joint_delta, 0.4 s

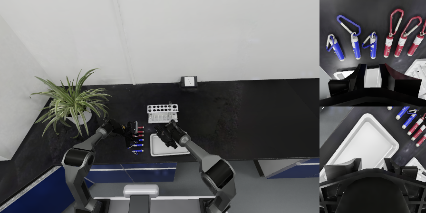R joints 35 103 -82 2 57 79, 331 -58 137, 24 18 -96, 67 68 29, 42. L joints -10 114 -75 -39 51 102, 388 121 68, 12 -52 -85, 99 6 10, 22. Camera -56 -58 921, 63 2 -77, 0 -100 -3

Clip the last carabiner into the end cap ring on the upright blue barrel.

R500500500500500500501 L566398572501500495514
